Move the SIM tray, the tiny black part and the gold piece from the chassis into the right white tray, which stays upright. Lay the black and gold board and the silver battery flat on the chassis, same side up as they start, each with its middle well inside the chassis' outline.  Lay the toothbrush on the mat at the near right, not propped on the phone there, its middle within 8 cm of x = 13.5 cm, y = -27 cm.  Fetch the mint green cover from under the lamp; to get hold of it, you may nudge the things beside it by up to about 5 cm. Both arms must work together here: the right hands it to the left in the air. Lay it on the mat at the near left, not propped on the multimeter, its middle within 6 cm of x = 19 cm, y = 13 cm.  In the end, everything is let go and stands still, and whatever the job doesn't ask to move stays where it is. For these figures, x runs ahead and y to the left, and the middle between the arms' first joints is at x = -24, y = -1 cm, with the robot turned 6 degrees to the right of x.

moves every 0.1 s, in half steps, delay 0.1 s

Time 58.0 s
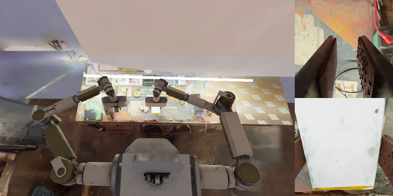C569 R509820351501600500600499494067 L445795342501600500400501495017

R420510513500554500490
R422506506500550500490
R441504499500540500490
R461502498500524500490
R484502499500508500490
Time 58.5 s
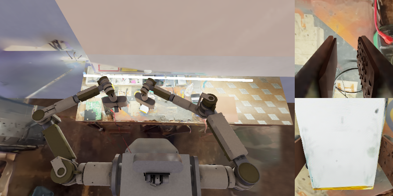C569 R490822353501600499587499451067 L445795342501600500400501495017

hold
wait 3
R502502501
R500504500
R500504500
R501504498
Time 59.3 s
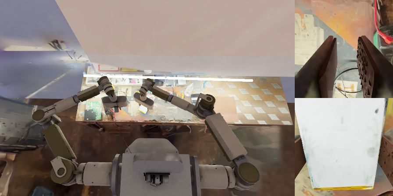C569 R489823353500600499586499449067 L445795342501600500400501495017

R501506498
R500506500
R500504500
R500504500
R500506500
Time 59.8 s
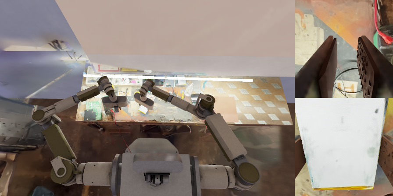C569 R489824353500600499586499449067 L445795342501600500400501495017

R502506501
R500504500
R500504500
R500506500
R500506500
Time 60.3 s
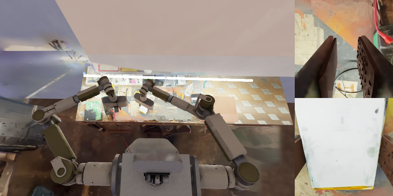C569 R489825353500600499586499449067 L445795342501600500400501495017

R502504501
R500504500
R500500500
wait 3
R500502500500500500515
R500502500500500500515
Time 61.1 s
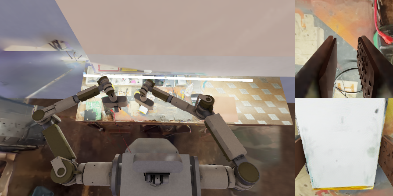C569 R489826353500600499586499449071 L445795342501600500400501495017

R500500500500500500506
hold
hold
hold
R500486500
R500472500
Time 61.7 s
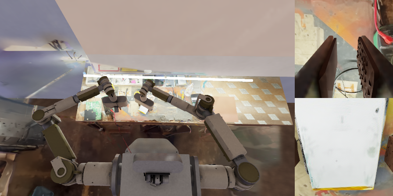C569 R489826353500600499586499449081 L445795342501600500400501495017

R499434502500500500460
R497402501500500500460
R500438506502500501465
R501482504502500501480
R500500500500500500493
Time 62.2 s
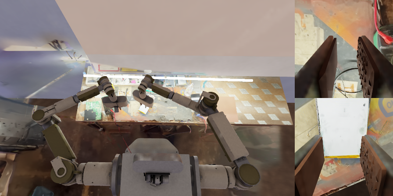C569 R488811352500600499586499450031 L445795342501600500400501495017

hold
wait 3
R501500503500498500500
R503502505501494503500
R503506509503488505500
R505510516504482506500
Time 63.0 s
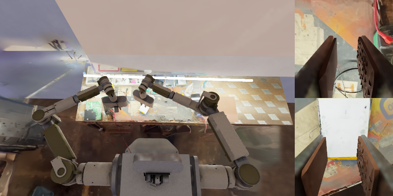C569 R488811353499600500588501452027 L445795342501600500400501495017

R506512521506476506500
R507512523506472508500
R510512527507470511500
R513514532511464510500
R517514533513460511500
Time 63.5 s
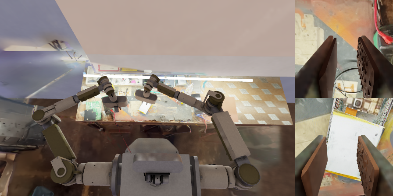C569 R490814359490599505597511477027 L445795342501600500400501495017

R517512531515458511500
R518512533518458510500
R517510531518456510500
R522508530520454509500
R523506531523454508500
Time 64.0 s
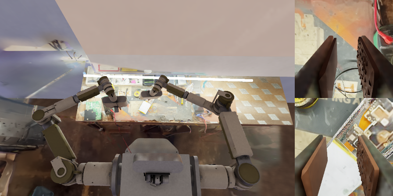C569 R493817368476596514595521521027 L445795342501600500400501495017

R523504527525454506500
R525502525527456507500
R526500523528458505500
R527498520528460503500
R526496517528462503500
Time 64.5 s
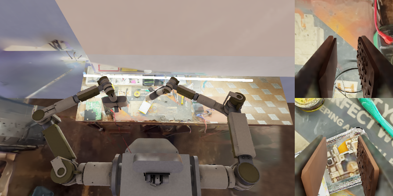C569 R498817375461589524575515564027 L445795342501600500400501495017

R525494514527464502500
R523492512527468501500
R524492510527470501500
R521492507523474499500
R519492506522478499500
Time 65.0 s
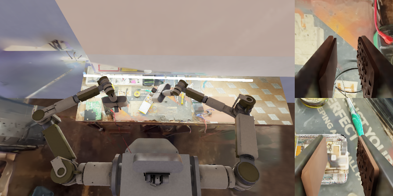C569 R503814378450581532550496586027 L445795342501600500400501495017

R516492503520480498500
R514494502515486499500
R510494501511490499500
R506498502506494500500
hold
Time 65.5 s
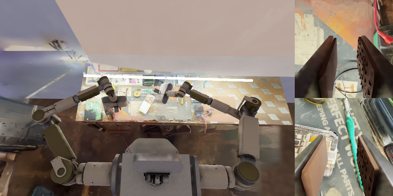C569 R506812379446576536537483591027 L445795342501600500400501495017

hold
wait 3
R501506503498500499500
R503518511491500501500
R503530524487500502500
R503534530488500504500
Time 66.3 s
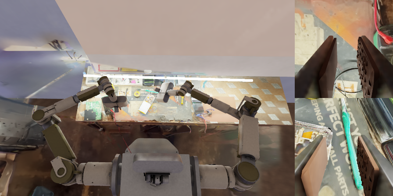C569 R508815382446577534537486592027 L445795342501600500400501495017

R501528530489502507500
R502520520492502506500
R499508508
hold
hold
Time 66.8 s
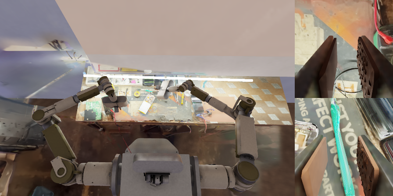C569 R508820387443577529537493592027 L445795342501600500400501495017

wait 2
R500506500497500501500
R503518503493500502500
R503520503493500502500
R500510500
hold
